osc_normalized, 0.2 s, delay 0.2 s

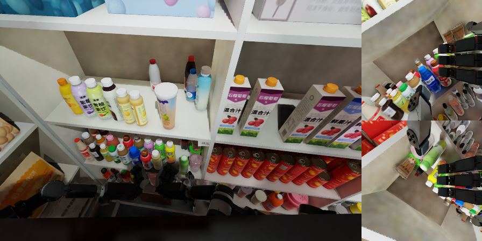R 382 -18 190, 94 -33 -7, -33 -94 4, 55, tips -111 -60 135, -117 -122 136, -92 -141 137, -69 -161 129. L 387 278 187, 97 25 -8, 25 -97 0, 54, tips -110 61 134, -116 122 135, -92 142 135, -67 160 128. Base. Camera 40 0 951, 68 -1 -74, -1 -100 0

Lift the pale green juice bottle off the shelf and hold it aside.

[0.000, 0.000, 0.000, 0.000, 0.000, 0.000, 0.06, 0.000, 0.000, 0.000, 0.000, 0.000, 0.000, 0.000, 0.000, 0.000, 0.000, 0.000, 0.000, 0.000, 0.000, 0.000, 0.000, 0.000, 0.000, 0.08, 0.000, 0.000, 0.000, 0.000, 0.000, 0.000, 0.000, 0.000, 0.000, 0.000, 0.000, 0.000, 0.059, -0.009, 0.010]
